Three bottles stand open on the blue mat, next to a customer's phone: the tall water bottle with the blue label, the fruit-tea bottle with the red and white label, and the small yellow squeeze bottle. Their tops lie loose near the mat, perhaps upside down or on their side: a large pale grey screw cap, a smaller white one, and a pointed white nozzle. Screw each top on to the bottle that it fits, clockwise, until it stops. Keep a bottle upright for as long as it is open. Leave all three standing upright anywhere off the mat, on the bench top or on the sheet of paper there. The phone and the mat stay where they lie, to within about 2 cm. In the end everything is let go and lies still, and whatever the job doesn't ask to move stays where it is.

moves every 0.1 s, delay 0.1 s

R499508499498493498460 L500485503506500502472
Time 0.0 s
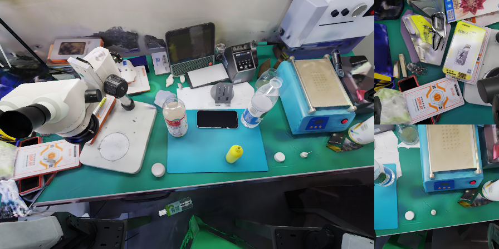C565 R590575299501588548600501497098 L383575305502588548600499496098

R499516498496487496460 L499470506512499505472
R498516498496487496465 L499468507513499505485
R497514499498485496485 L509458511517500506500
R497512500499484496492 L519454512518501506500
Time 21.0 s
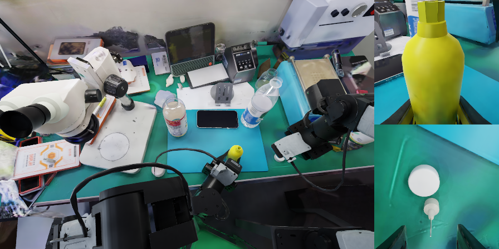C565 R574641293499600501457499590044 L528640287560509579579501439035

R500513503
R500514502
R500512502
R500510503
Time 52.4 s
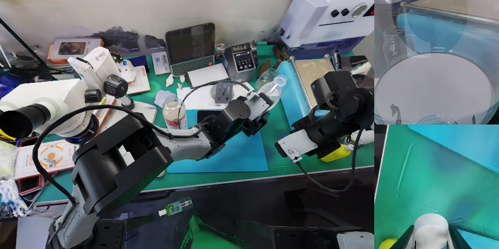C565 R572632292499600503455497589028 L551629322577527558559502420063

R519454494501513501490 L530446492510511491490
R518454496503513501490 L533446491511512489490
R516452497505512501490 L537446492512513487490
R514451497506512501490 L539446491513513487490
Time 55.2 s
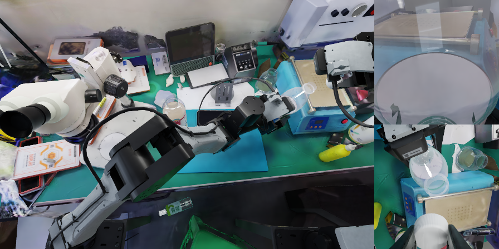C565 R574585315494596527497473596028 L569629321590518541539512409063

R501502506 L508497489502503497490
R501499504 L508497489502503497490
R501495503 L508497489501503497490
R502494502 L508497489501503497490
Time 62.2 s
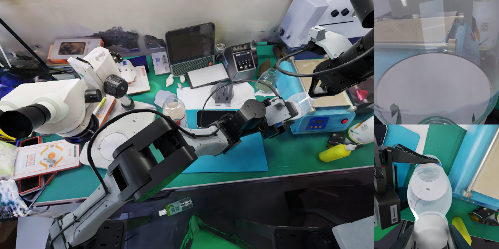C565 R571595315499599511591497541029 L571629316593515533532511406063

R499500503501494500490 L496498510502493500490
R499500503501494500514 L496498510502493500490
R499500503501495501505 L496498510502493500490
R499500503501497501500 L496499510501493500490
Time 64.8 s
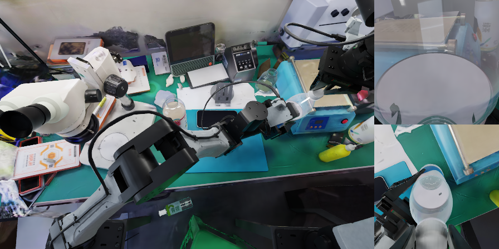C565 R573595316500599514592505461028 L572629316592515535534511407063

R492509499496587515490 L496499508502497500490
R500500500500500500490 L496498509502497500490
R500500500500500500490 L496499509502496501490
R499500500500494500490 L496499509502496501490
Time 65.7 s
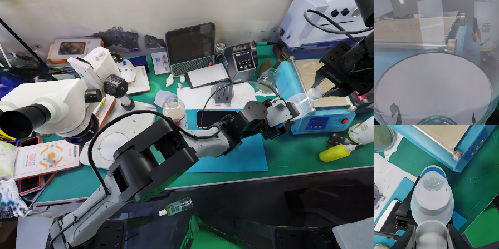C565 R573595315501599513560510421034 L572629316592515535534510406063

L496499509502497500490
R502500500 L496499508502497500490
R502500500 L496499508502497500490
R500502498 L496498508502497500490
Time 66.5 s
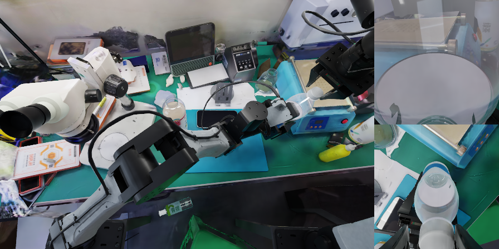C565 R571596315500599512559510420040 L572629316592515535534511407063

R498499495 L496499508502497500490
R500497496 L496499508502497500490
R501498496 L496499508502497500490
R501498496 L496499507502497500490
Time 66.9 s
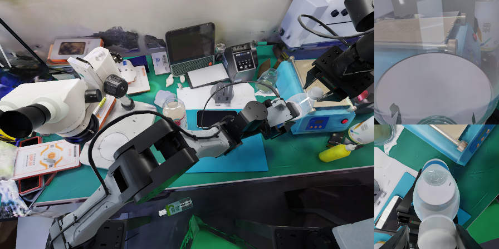C565 R570597314500599512559510420040 L572629316592515536534511407063

R501498496 L497499505
R501498497 L498499505
R501498497 L498499505
R501498497 L498499504
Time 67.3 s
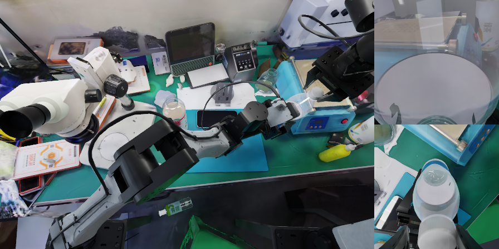C565 R570597314500599512559510420040 L572629316592515536535511407063

R500498497 L498499505
R500499497 L498499505
R501499497 L497499504
R501499498 L498499505
R501500498 L497499505
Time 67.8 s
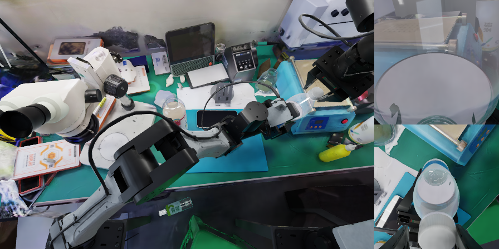C565 R570597314500599513559511420040 L572629316592515536535511407063

R501500498 L498499504
R501500498 L498499504
R501500498 L497499505
R501500498 L497499505
R501499498 L497499505
L497499505
L497499505
L498499504
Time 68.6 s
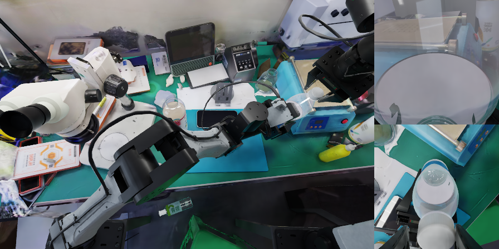C565 R570597314501599513559510420040 L572629316592515536535512407063

L498499504
L498499504
L498499504
L498499504
R500500499499500500460 L498499504
R500500499499500500460 L498499503
R498500501500500501471
R498500500500500501471
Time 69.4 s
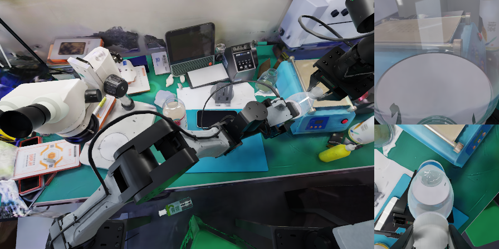C565 R571597314502599513559509420029 L571629317591515538536513408063

R499500500500500501471
R499500500500506502490
R499500500500512503490
R499500500500517503490
R499500500500521504490
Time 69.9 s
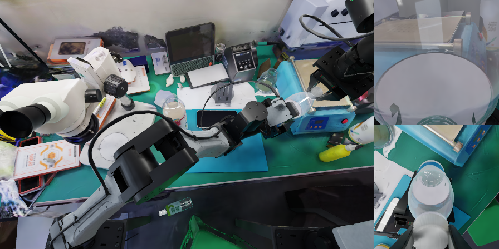C565 R571597314502599513556510418029 L571629317591515538537513408063

R499500500500523504490
R499500500500526505490
R500500501500533506490
R500500500500500500490
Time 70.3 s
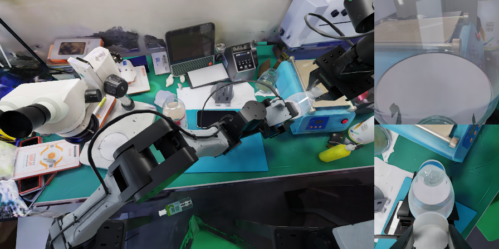C565 R570597313502599513545511411029 L571629317592514537535513407063

R500500500500500500490
hold
hold
hold
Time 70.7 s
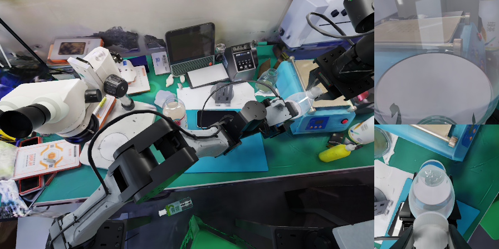C565 R570597314502599513543511410028 L571629317592514537536513408063

R500500499500501500531
R500500499500501500531
R500500499500501500527
hold
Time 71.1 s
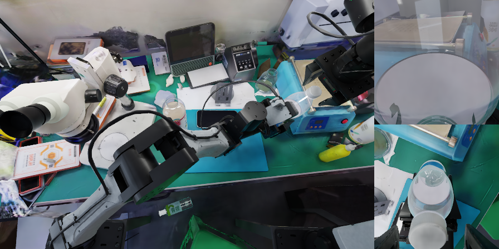C565 R570597314502599513542511410058 L571629318591514539537512408063

L501499498
L501499498
R500492500500499500500 L499500504494502496490
R500481500502499500500 L496501509488502492490
R500472501506499501500 L497501508488503492490
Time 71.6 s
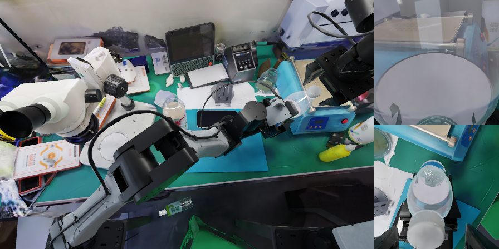C565 R570596314502599514542512410058 L571629318591514539538512408063

R500469501508499501500 L498500506492503493490
R500480499505500501500 L500500503496503495490
R500487499 L502500501498503496490
R500493500 L502499501499503496523
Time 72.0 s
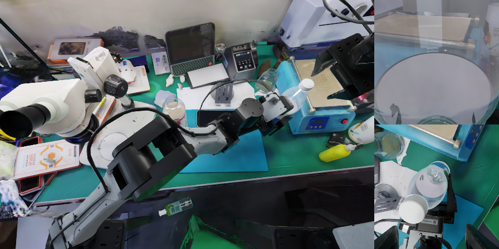C565 R570588314501598520542518411059 L569629320591514539539501408063

R500496501 L502499500499503496523
R500496502 L502501500499503497516
R500496502 L502508499497503500500
R500496502 L502512498496503501500
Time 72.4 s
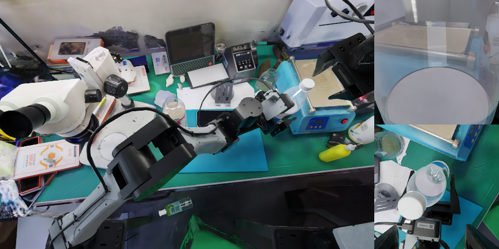C565 R570588313501598520542518411059 L570626320592509539539502408085

R500496502 L501513498496503502500
R500496502 L491508495496503503500
R500496502 L482502491495503505500
R500497502 L474498488495503506500
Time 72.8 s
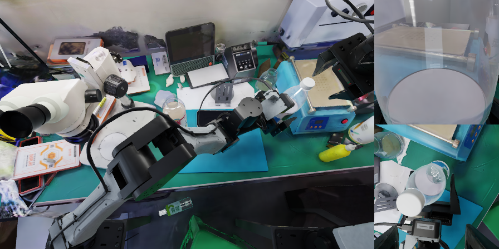C565 R570587313501598520542518411059 L569627320591510539539502408085

R500498502 L474488488496503505500
L478485489497504503500
L485493490497504503500
L487504489496504505500
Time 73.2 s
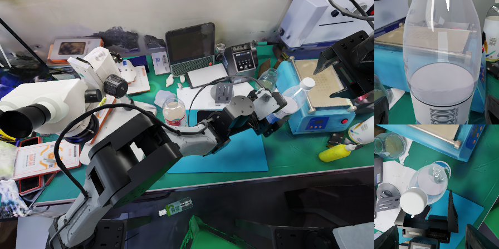C565 R570586314501598522542519411059 L561621318591512540540501408085

L488509489496504505500
L488509489496504505500
L489505490497504505500
R499502501 L490502491497504504500
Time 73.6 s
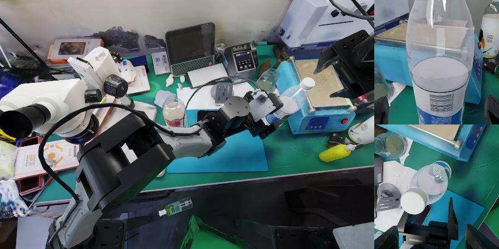C565 R570586314501598522542519411059 L558621316591514540540501408085

R499502501 L490502491497504504500
R499502501 L489504491497504504500
R499502501 L491507492496504505500
R499502501 L494509493496504504500
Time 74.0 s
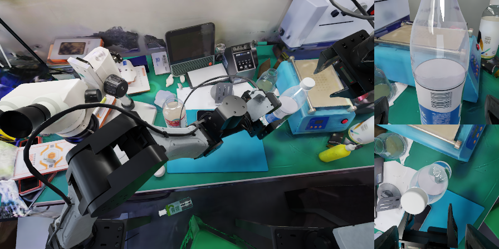C565 R570586314501598522542519411059 L555619315591514540540501408085

R499502501 L496509494497504504500
R500502501 L497511494496504504500
L497511494496504504500
L496511494496504504500
R499502501 L496510494496503504500
L496510494496503504500
R500502501 L497510494496503504500
L497510494497503504500
L497510494497503504500
L497509495497503504500
L497509494497503504500
L497509494497503504500
L497510494496503504500
L497510494496503504500
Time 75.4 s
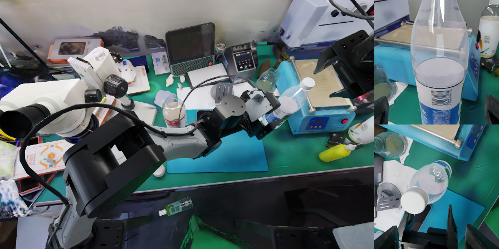C565 R570586314501598522542519411059 L555619315591514539539501408085

L497510494496503504500
L497509494496503504500
L497510494496503504500
L497508495497503504500
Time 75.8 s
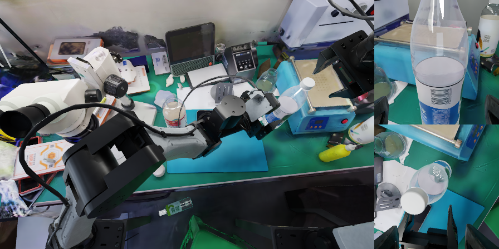C565 R570587314501598521542519411059 L555619315591515539539501408085

L498508495497503503500
L498507495497503503500
L498507496497503503500
L498507496497503503500
L498507496497503503500
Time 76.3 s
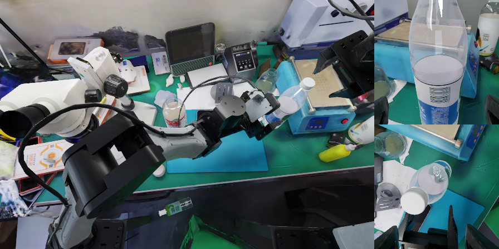C565 R570587314501598521542519411059 L555619315591516538539501408085

L498506496498502503500
L498506497498502502500
R487501496499492499509 L491510486497496503513
R474501492499484498509 L484513475497489503513
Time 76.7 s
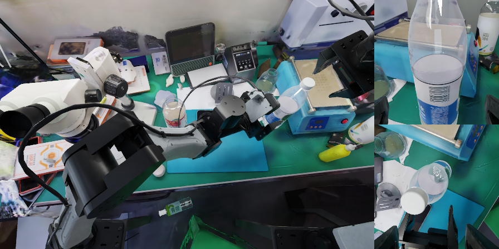C565 R570587314501598521542519411060 L554620315591516538539501408088

R466502489499479497505 L477514466497484503508
R464503486498477496500 L477509462498482500500
R474503486498482497500 L481502472499483498500
R478502486499483497500 L476501479500481497500
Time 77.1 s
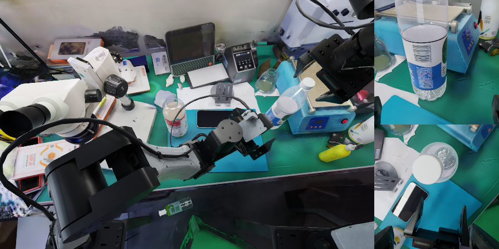C565 R559587312498598520560517422067 L548626303585522549549502413097

R478502485499482497500 L473502481500479497500
R478501485500483497500 L472504481499480498500
R477500485500482497500 L472505477499481498500
R478500485501482497500 L470505476499481498500
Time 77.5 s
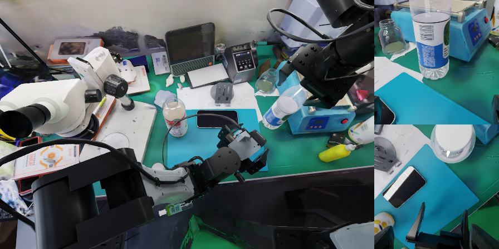C565 R551589309497598518573514433067 L540627295575522563564503423097

R480499486501483497500 L468507477499481498500
R480500486501483497500 L467508477499480498500
R479500487501482497500 L465509476500480497500
R480501487501482497500 L464510476500480498500
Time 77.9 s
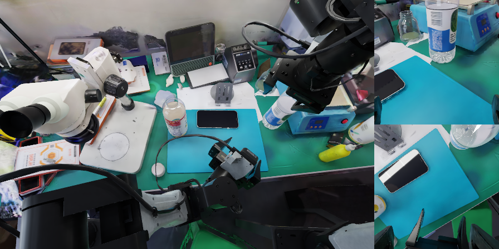C565 R543590306496599516584512448067 L532629286564521574575503434097

R475504488500480496500 L462509477501480498500
R471507488500477496500 L461507479501480497500
R467511489499475495500 L470504488501485497500
R465514492499474495500 L479503496501489498500
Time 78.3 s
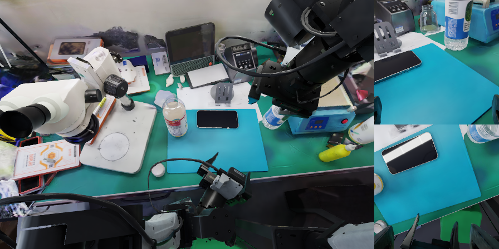C565 R534591302495599515594510467067 L523632277552518583585503447097

R465515493499474495500 L488502501500493499500
R464512494500474496500 L492504501500496500500
R464510493501473497500 L494506500
R464510492501473497500 L496506499
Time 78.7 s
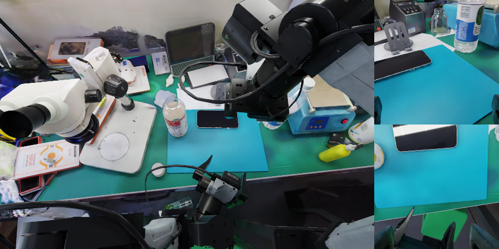C565 R524596299496599510599505490067 L520631277547516587588501452097

R465511490501473497500 L496507498
R465512490501473497500 L496508498499500503500
R465513489501473497500 L496508498499500503500
R466513488501473497500 L496509498499500503500
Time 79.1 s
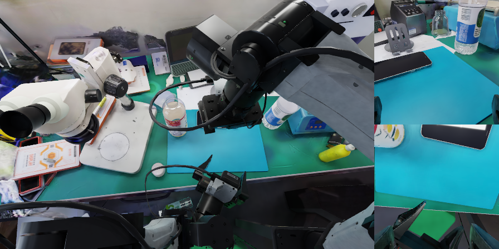C565 R511600295497600508598502522067 L520630277547515587588500453097

R466513487501472497500 L496509498499500503500
R467513486501472497500 L496508498499500503500
R468514486501472497500 L496509498499500503500
R469514485500473497500 L496509498499500503500
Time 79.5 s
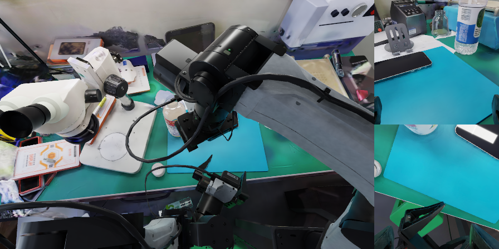C565 R500605290498600506588499548067 L520630277547515587588500453097

R470515485500473497500 L496508498499500503500
R471515484500473498500 L496509498499500503500
R473516483500472498500 L496509498499500503500
R473516483500472498500 L496509498499500504500
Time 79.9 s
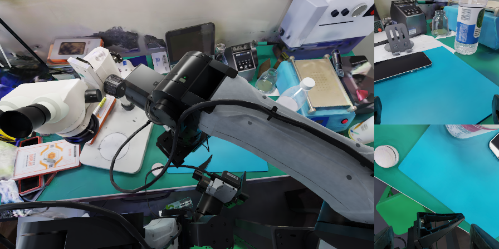C565 R491611284499600504571498570067 L520630277547515587588500453097

R472517486500472498500 L496509498499500503500
R473519488500472498500 L496509498499500503500
R475522490499472498500 L496509498499500503500
R477523491499471499500 L496509498499500503500
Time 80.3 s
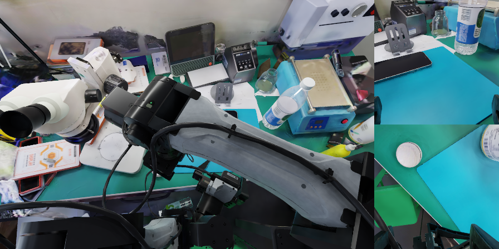C565 R482616280500600503549497587067 L520630277547515587588500453097

R477524494499471499500 L496509498499500504500
R477525495499471500500 L497508498499500503500
R477526496499472500500 L498507499499500503500
R480526495498474500500 L498507499499500503500
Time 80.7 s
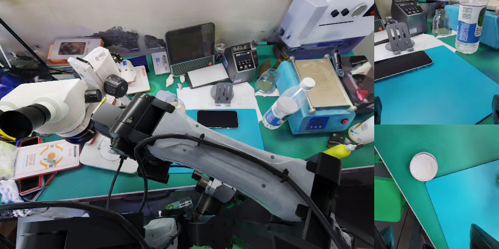C565 R476624279501600503523497597067 L520630277546515587588500453097

R483522495498478500500 L498506499499500503500
R487518495498483501500 L498506499499500504500
R490515495498487501500 L498506499499500504500
R492513495498490501500 L498506499500500503500
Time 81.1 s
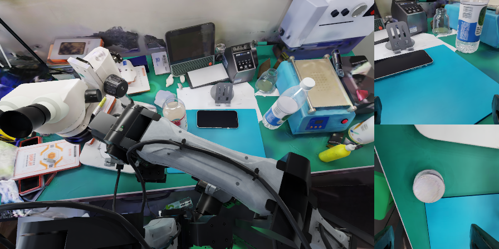C565 R471631279501600502505498600067 L520631277546516587588500453098

R494515493498492500500 L499504499
R496517492498494499500 L499504499
R497517491497495498500 L499504499
R497517492497495498500 L499504499
